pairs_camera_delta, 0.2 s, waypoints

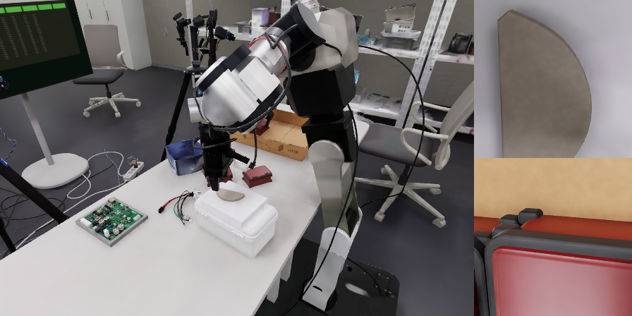R 125 -205 1612, -23 74 64, 82 50 -28, 87. L -56 69 916, 7 86 51, -32 50 -80, 66. Camera 745, 0 -85 -53

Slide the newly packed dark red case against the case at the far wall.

R: position x=-1 y=+0 z=+0 rotation rx=+0.0 ry=+0.0 rz=-0.1 grip=+1 | L: position x=+0 y=+0 z=+0 rotation rx=+0.0 ry=+0.0 rz=+0.0 grip=+1
